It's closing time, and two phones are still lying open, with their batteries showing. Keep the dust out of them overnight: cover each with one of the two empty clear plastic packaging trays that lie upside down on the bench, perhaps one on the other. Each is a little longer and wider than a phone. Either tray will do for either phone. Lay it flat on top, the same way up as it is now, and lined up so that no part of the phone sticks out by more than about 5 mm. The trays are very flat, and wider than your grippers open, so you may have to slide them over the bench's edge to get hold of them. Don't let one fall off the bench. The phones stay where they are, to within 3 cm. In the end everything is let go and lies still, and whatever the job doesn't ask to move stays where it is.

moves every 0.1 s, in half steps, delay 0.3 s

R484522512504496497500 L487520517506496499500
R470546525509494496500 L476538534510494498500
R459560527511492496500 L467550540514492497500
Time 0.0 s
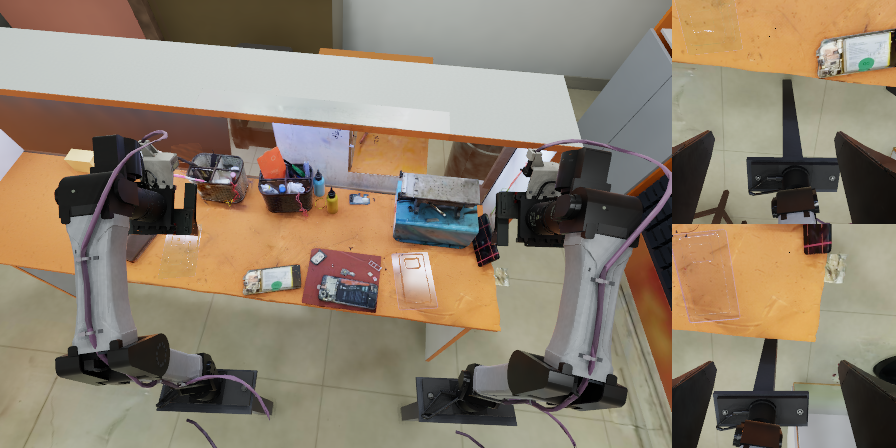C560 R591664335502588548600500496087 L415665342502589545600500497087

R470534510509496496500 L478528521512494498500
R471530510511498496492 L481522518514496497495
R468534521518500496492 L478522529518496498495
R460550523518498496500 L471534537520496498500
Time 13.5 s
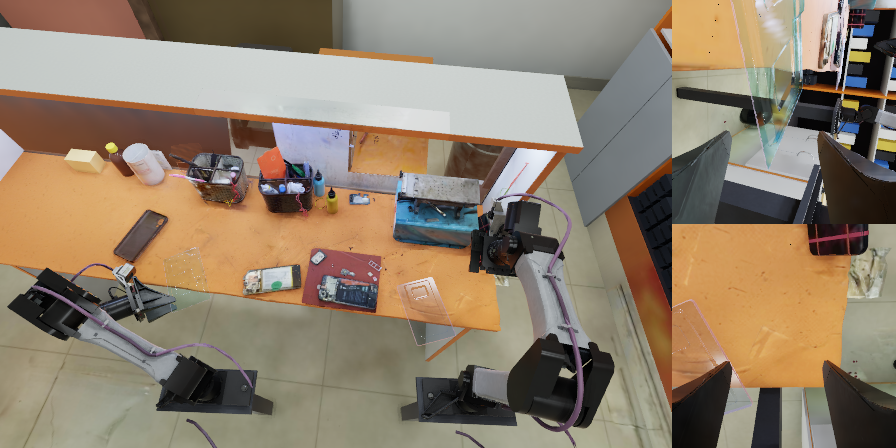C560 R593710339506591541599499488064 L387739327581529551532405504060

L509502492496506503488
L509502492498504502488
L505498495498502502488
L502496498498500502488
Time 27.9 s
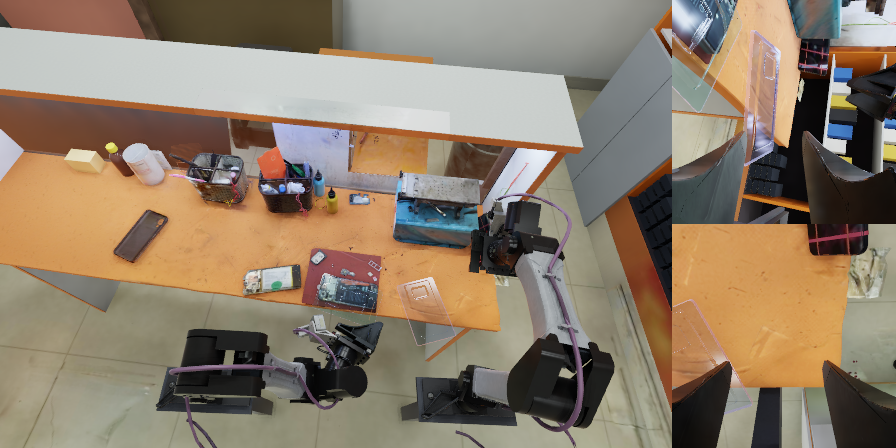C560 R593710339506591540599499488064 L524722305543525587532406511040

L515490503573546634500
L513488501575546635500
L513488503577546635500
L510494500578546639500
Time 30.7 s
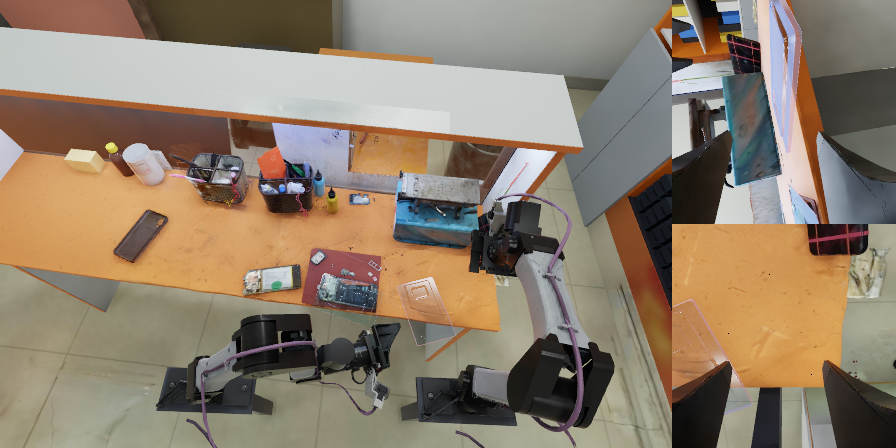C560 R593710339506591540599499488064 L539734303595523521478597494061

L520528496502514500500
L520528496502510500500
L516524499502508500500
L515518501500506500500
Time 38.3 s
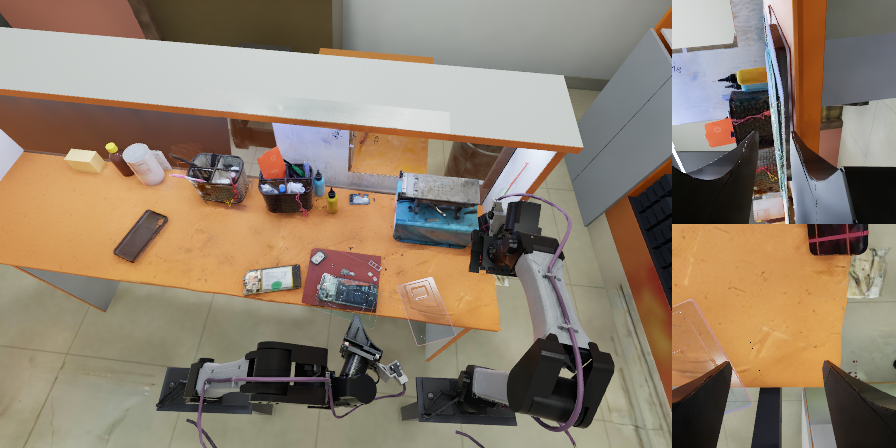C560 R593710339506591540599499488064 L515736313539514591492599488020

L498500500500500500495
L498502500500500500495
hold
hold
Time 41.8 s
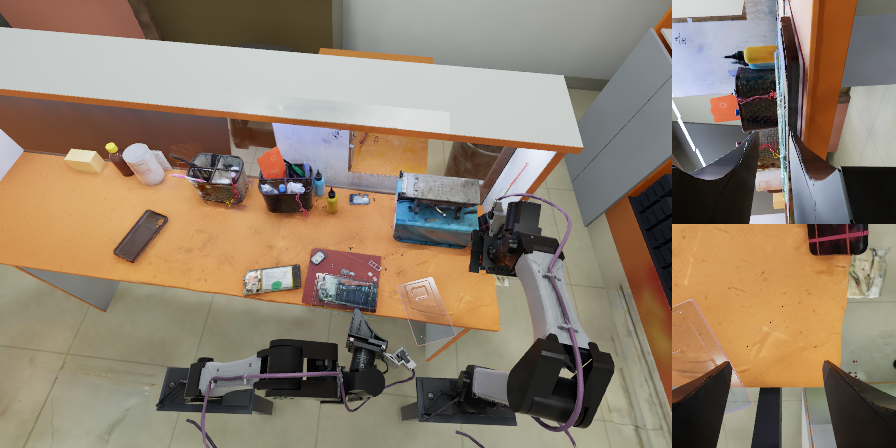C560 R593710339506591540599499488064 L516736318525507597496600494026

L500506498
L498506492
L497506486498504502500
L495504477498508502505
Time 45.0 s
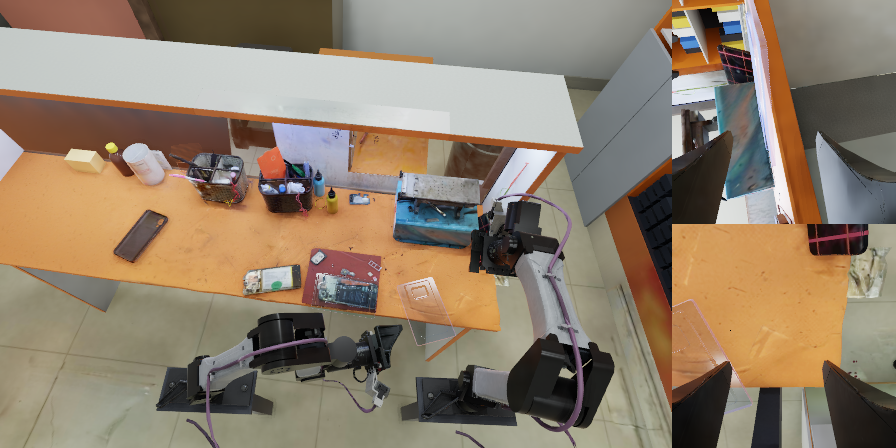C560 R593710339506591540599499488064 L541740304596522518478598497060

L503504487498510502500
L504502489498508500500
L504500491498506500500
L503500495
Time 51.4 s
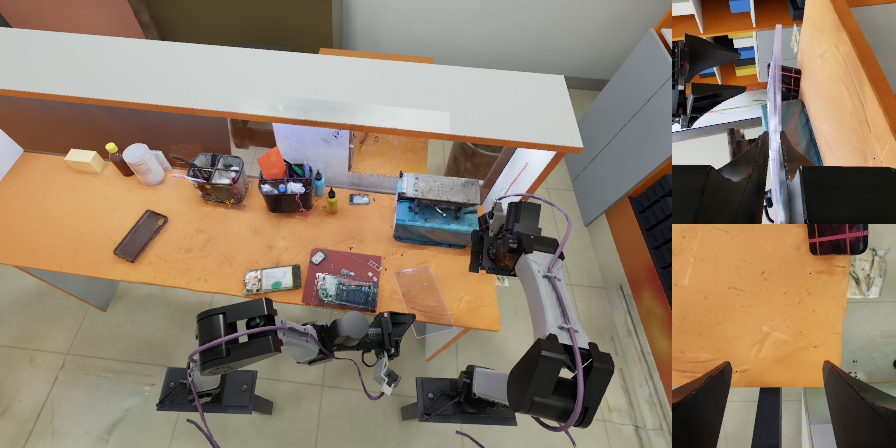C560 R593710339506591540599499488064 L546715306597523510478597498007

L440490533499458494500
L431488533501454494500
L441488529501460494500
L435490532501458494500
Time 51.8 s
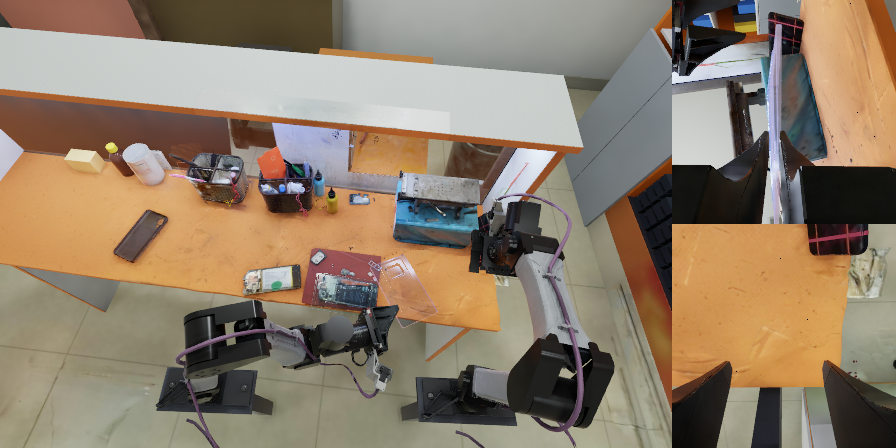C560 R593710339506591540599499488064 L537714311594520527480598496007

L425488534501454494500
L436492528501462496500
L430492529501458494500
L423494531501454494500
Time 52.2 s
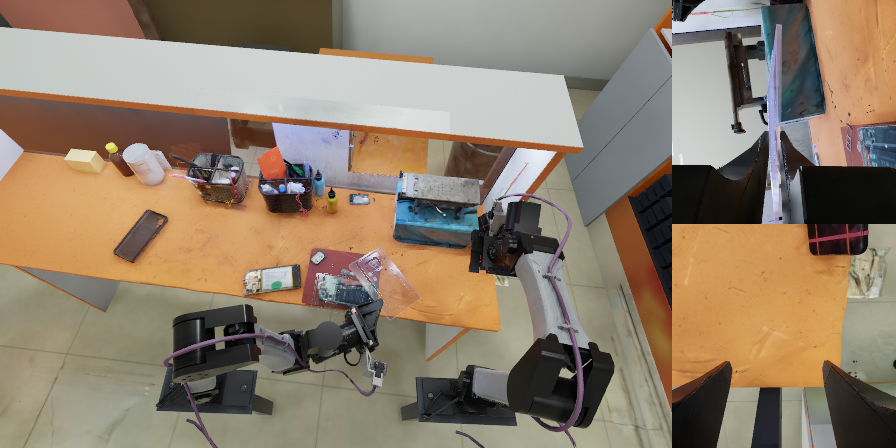C560 R593710339506591540599499488064 L527712315588518544483598494007

L434496524499460496500
L428494527499458496500
L420496527499456496500
L431502523500462498500
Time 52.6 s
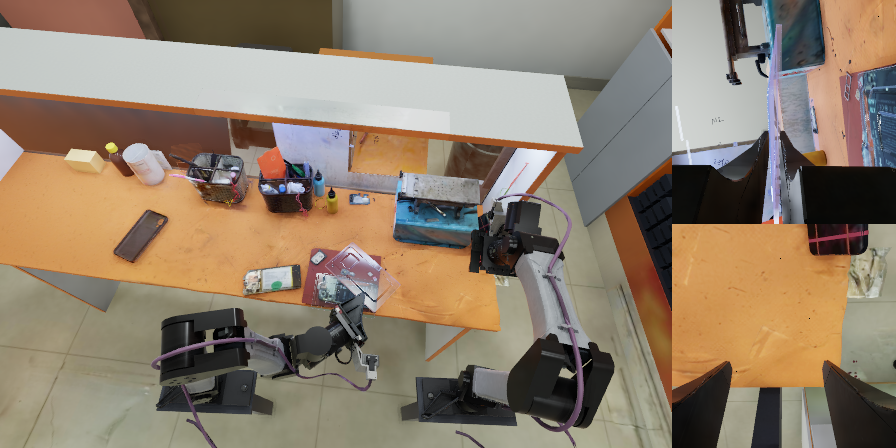C560 R593710339506591540599499488064 L517711319579517559485599492007

L425504522500458498500
L417504522500454498500
L428504517500460498500
L422506518500458498500
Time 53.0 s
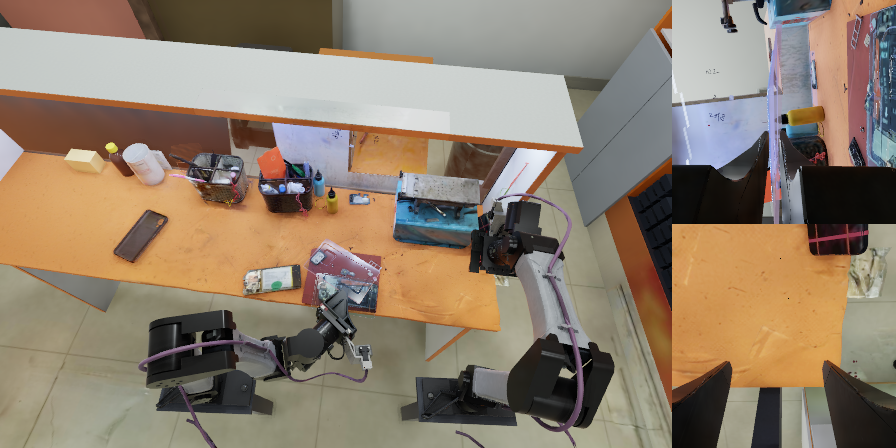C560 R593710339506591540599499488064 L506710323567516573488599490007

L416510518498456498500
L426508516498460498500
L422510516497458496500
L414516518497456496500
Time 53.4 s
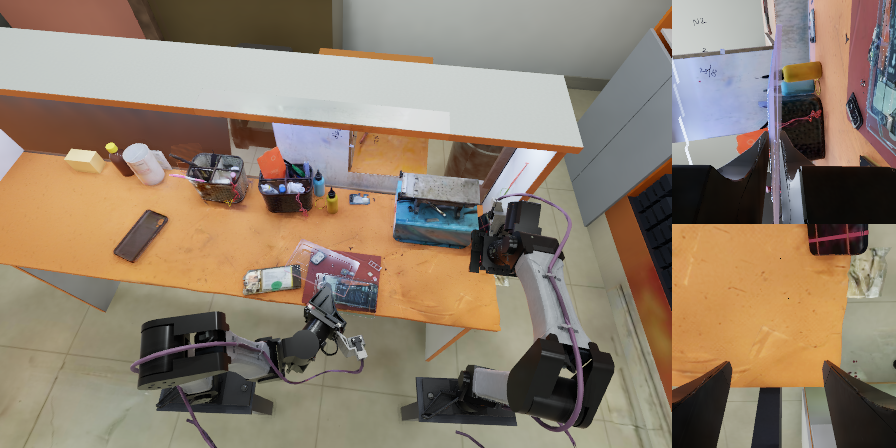C560 R593710339506591540599499488064 L496711326553516583489599488007

L420518517498460498500
L418524517497458496500
L413530516495456497500
L419532515495458497500
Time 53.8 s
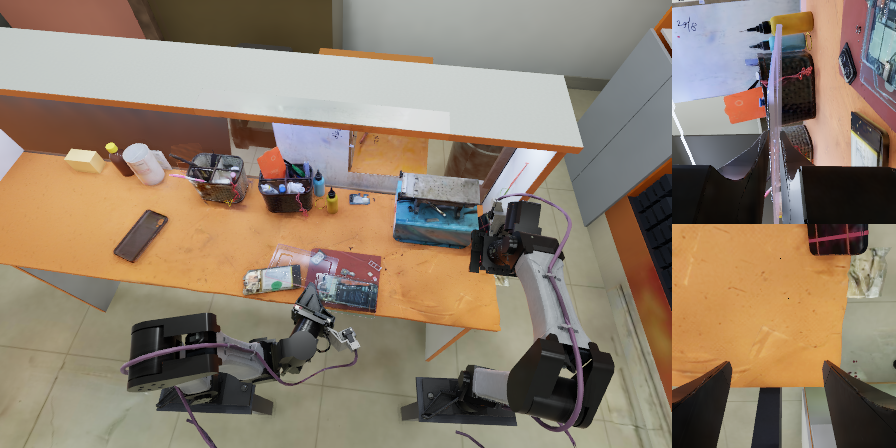C560 R593710339506591540599499488064 L485713328538519590489598484007

L433536512499460494500
L451540508500464492500
L458550505500468498500
L464542505502472498500
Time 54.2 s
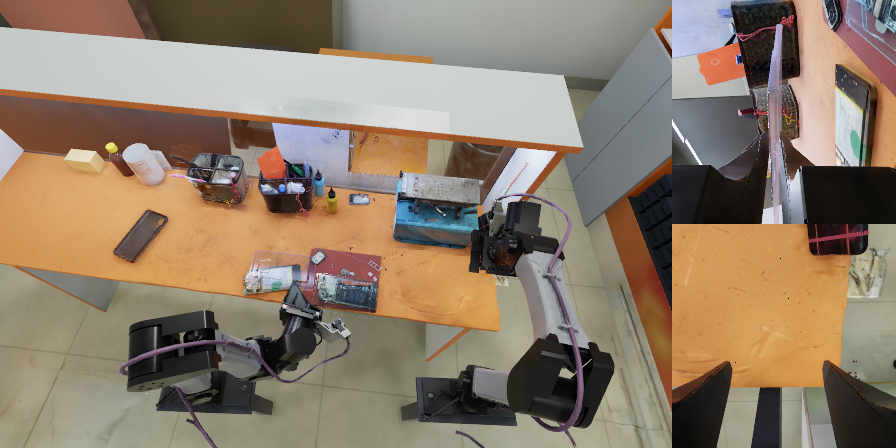C560 R593710339506591540599499488064 L474718330522523595491597479007

L473532506503474495500
L481516506503480495500
L491512506505484495500
L497510507505488495500
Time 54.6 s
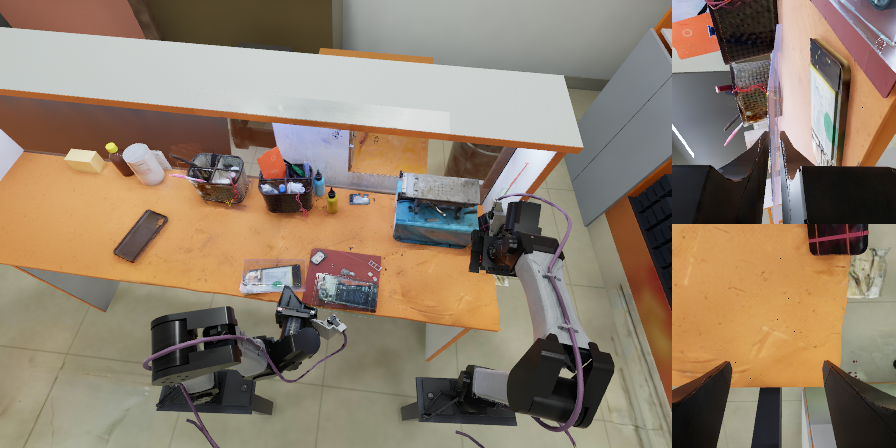C560 R593710339506591540599499488064 L469725330511525596493597475007

L497514507505490497500
L497514507506490499500
L495518505504490501500
L495518503505490503500
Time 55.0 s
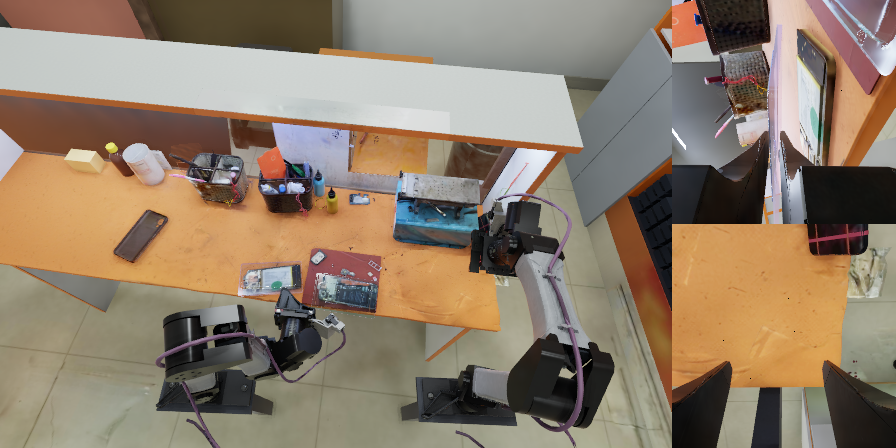C560 R593710339506591540599499488064 L467728331508526596496597475007

L495510505504490501500
L497504505506490499500
L497502505506490499500
L497502505506490499500
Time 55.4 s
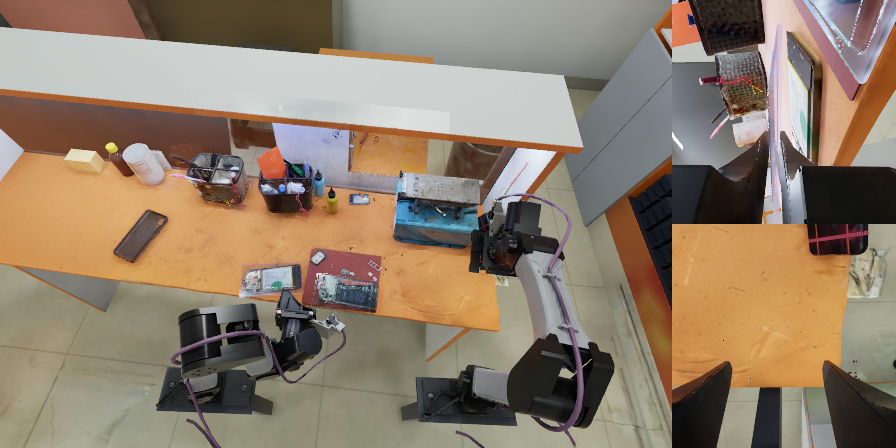C560 R593710339506591540599499488064 L467731331508526596495597475007

L497500505504492499500
L497500505504492499500
L497500505504492499500
L496500503504494499500
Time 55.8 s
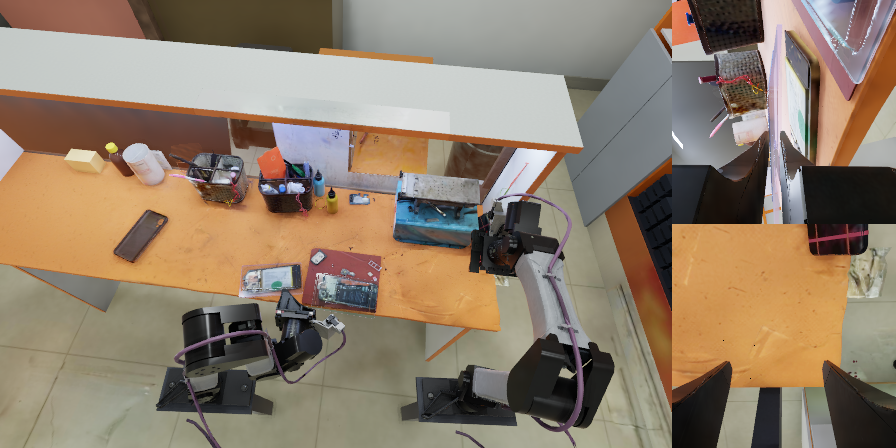C560 R593710339506591540599499488064 L467731331507525597496597475007

hold
hold
hold
hold
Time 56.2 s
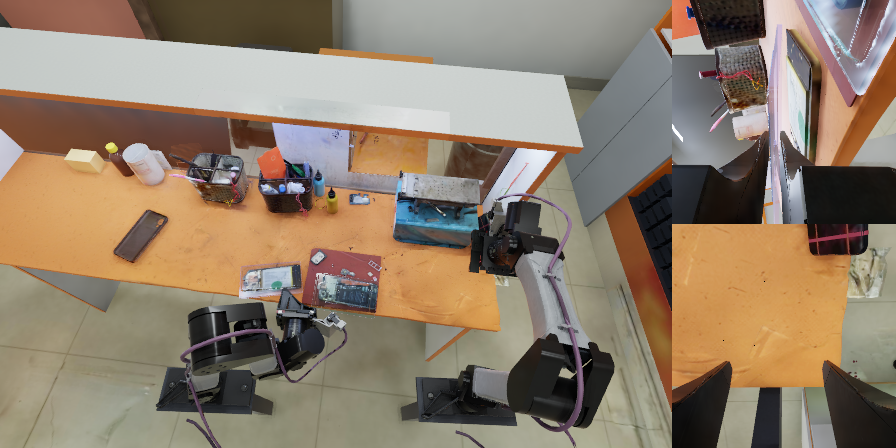C560 R593710339506591540599499488064 L467731331504523597497597477007

hold
hold
L502504500498502500514
L502508500498502500506
L502514500500502500509
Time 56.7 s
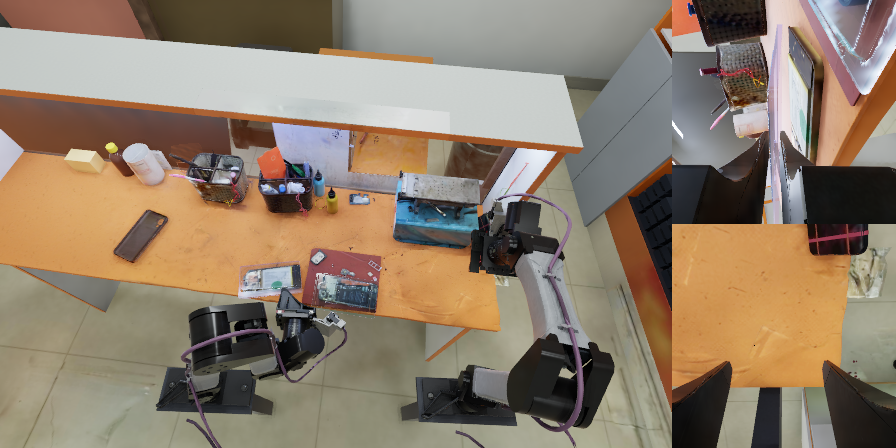C560 R593710339506591540599499488064 L467731331503523597497597477007

L502520500
L500524498499502504510
L500524498497500505507
L502522500499502504508
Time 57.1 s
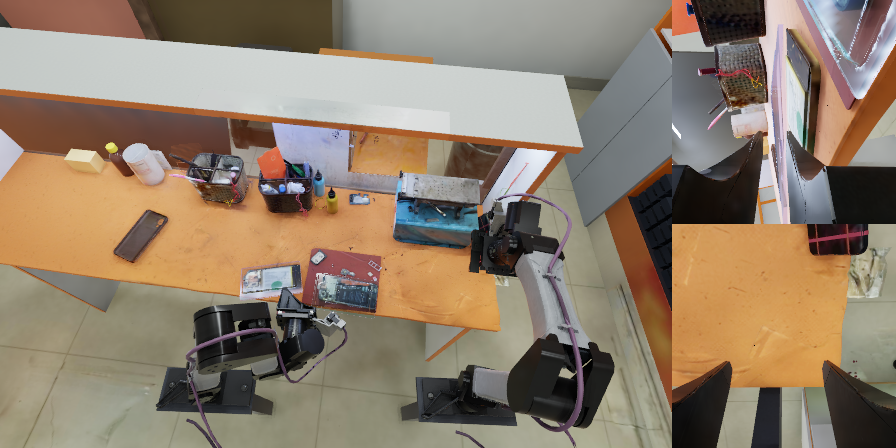C560 R593710339506591540599499488064 L467732331504522597499597478018

L502520500500502500505
L500516498
L500508498
L500508498497504505500
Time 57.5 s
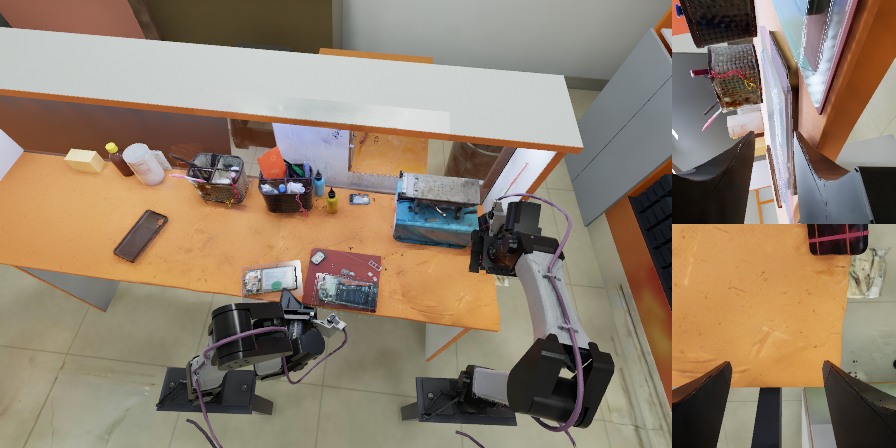C560 R593710339506591540599499488064 L467736331504522597499597478029

L499508496497504505500
L500508492495506505500
L499508488495508505500
L499508478497512505500
L496508470497516505500
L496508462497520505500
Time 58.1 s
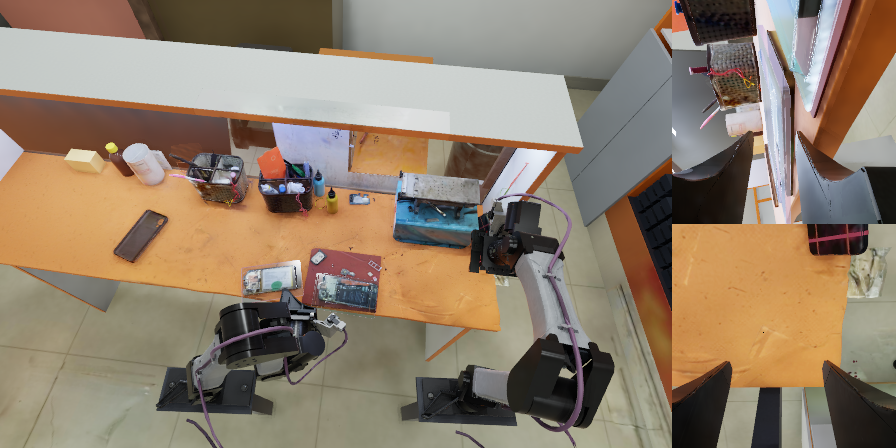C560 R593710339506591540599499488064 L467736332503521598499598479030

L496508460495522507500
L498508460495524507505
L498508460497524505505
L500502469496518503500
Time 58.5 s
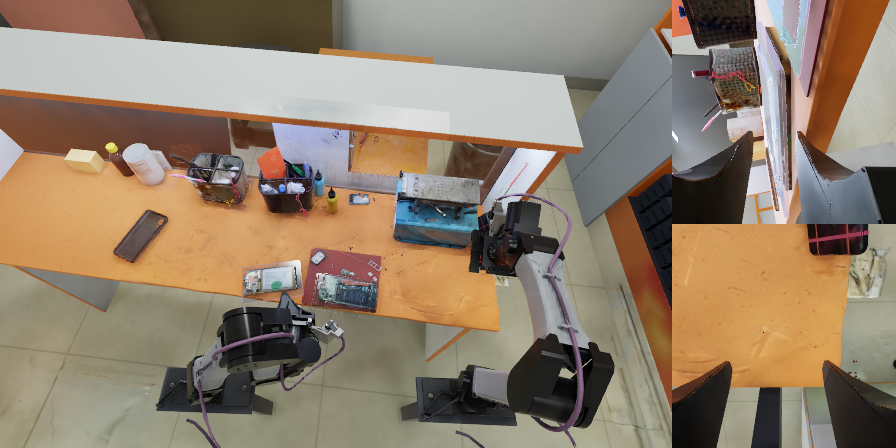C560 R593710339506591540599499488064 L466736328508521597498598479030

L498496480495512505500
L499460488496508503511
L506422491499508494511
L511400492499510486517
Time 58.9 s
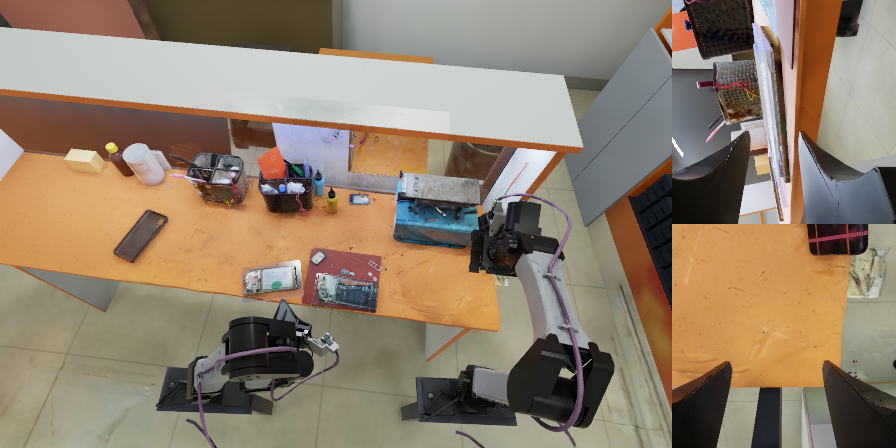C560 R593710339506591540599499488064 L466737323516522596493597479034

L508400490499510488511
L506438491498510492506
L513470493499508494500
L515494493498508498500
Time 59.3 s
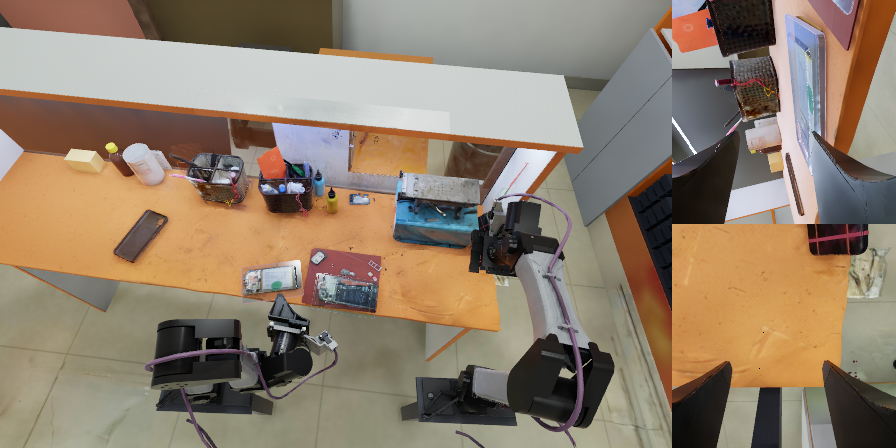C560 R593710339506591540599499488064 L465725323516523596491597478053

L515496493498508498500
L517496494497508496500
L517496494497508496500
L515496495499506496500
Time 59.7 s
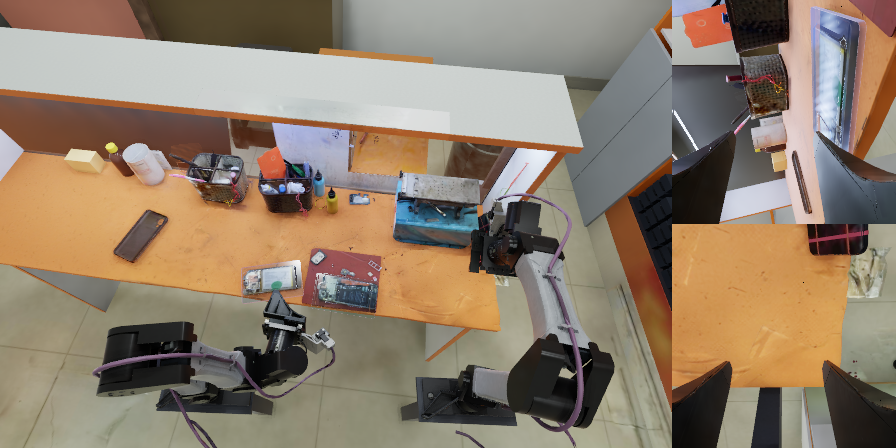C560 R593710339506591540599499488064 L464720322517523596493597478056

L509496496
L504498499
hold
hold
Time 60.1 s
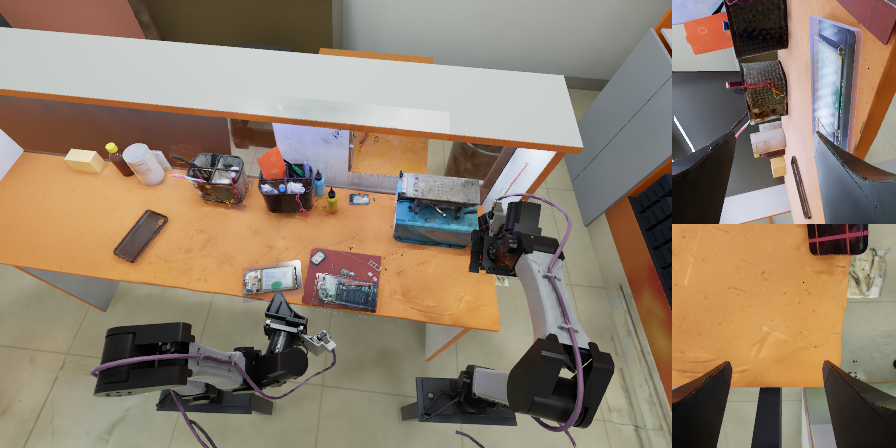C560 R593710339506591540599499488064 L466720322520523595493597478056

hold
hold
hold
hold
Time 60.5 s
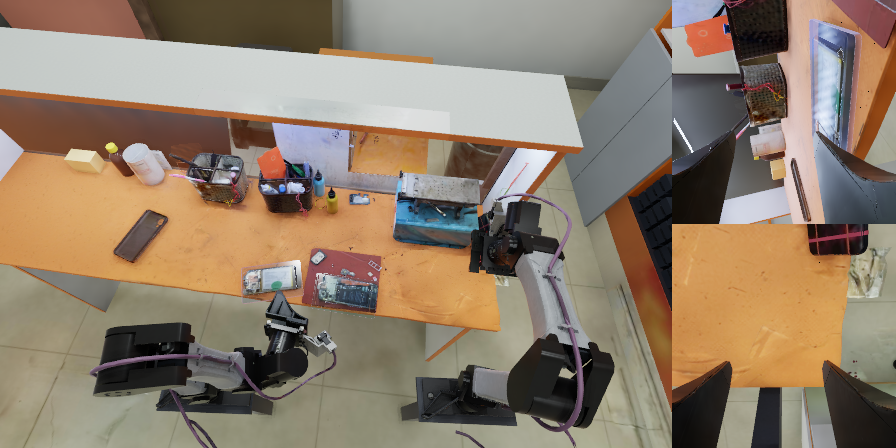C560 R593710339506591540599499488064 L466720322520523595493597478056

hold
hold
hold
hold
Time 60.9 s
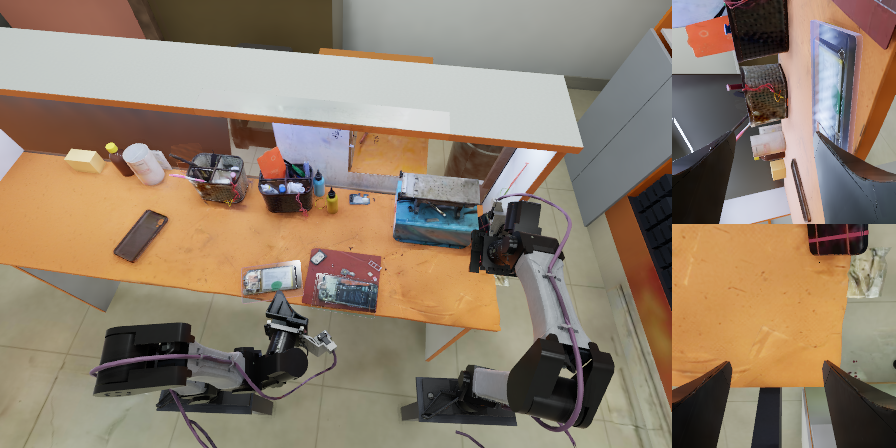C560 R593710339506591540599499488064 L466720322521523595493597478056

hold
hold
hold
hold
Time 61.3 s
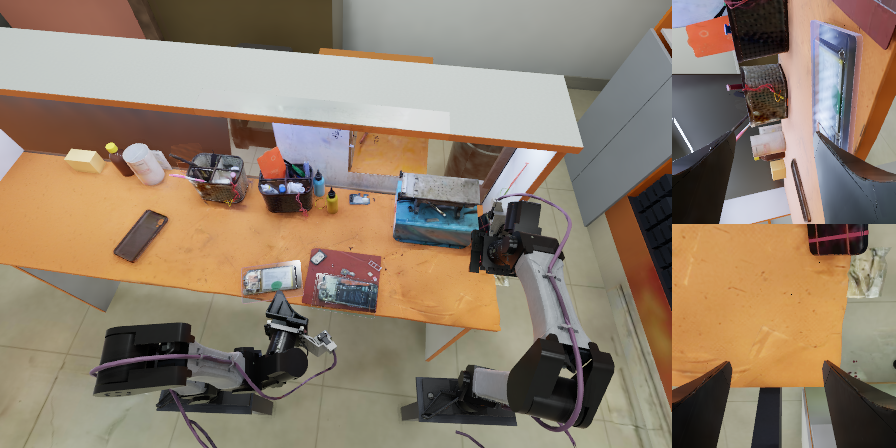C560 R593710339506591540599499488064 L466720322521523595493597478056

hold
hold
hold
hold
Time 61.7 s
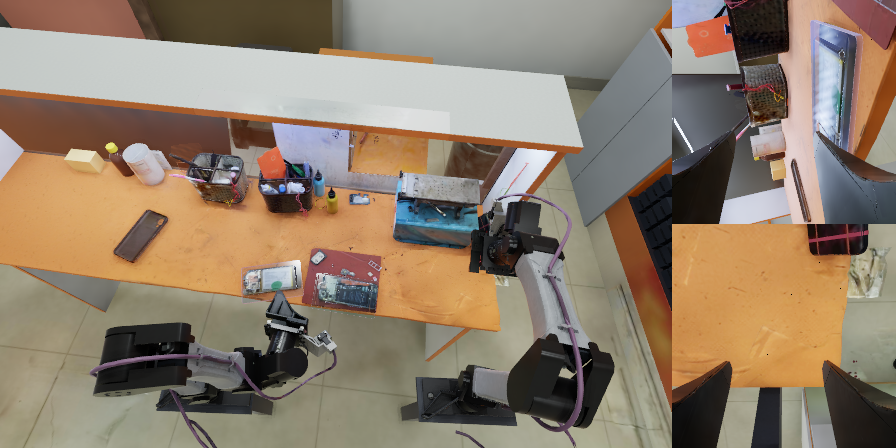C560 R593710339506591540599499488064 L466720322521523595493597478056

done
